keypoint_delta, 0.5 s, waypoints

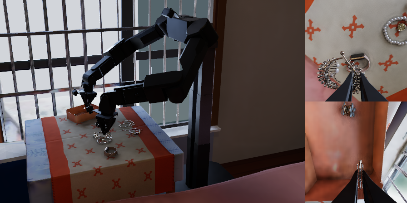R -393 747 1975, -12 99 -8, -67 -2 74, 7. L -219 687 1473, -14 99 -1, 36 6 93, 11. Base. Camera 795, 0 34 94, 100 0 0

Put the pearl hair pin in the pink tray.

R499515500498501505504501498 L500500499498500495503502509 B500500500
